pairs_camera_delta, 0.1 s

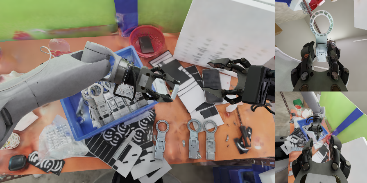R 169 -37 478, -90 -22 37, 22 -98 -3, 56. L 106 -3 588, 94 34 6, 35 -93 -15, 40. Camera 851, 0 -30 -95

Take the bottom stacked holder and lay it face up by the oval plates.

R: position x=+21 y=-17 z=-7 rotation rx=+0.4 ry=+0.4 rz=+0.3 grip=-1 | L: position x=+11 y=+42 z=+27 rotation rx=+12.0 ry=-7.4 rz=+9.2 grip=-20
